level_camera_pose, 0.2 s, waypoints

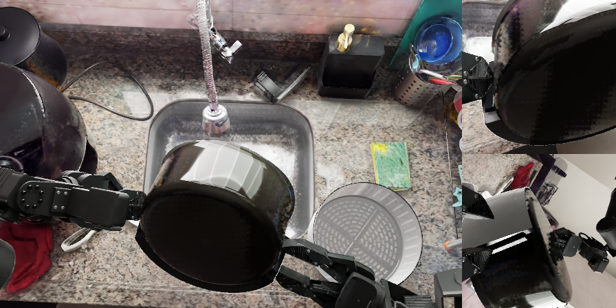R 85 789 81, -92 -2 40, 33 -59 74, 38. L -145 762 158, 53 84 10, -17 22 -96, 0. Camera 999, 0 95 31, 100 0 0
R521697270408498540533441574038 L464690290553584510483522404000

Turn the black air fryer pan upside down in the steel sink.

R521696268408512538532464588030 L466694281554584505484516403000
